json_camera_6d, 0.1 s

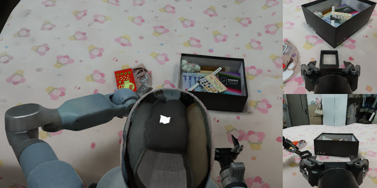R 290 155 1162, -3 -60 80, 100 -2 2, 104. L 87 60 1354, 49 11 86, 65 61 -45, 91. Camera 1175, 0 -59 -81
{"right": {"position": [0.290, 0.155, 1.162], "rotation": [-0.006, -0.801, -0.599, 1.000, -0.021, 0.019], "gripper": 0.104}, "left": {"position": [0.087, 0.060, 1.354], "rotation": [0.576, -0.785, -0.225, 0.653, 0.609, -0.450], "gripper": 0.091}}

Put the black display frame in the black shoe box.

{"right": {"position": [0.290, 0.155, 1.162], "rotation": [-0.006, -0.801, -0.599, 1.000, -0.021, 0.019], "gripper": 0.104}, "left": {"position": [0.097, 0.066, 1.379], "rotation": [0.576, -0.787, -0.221, 0.660, 0.607, -0.443], "gripper": 0.092}}
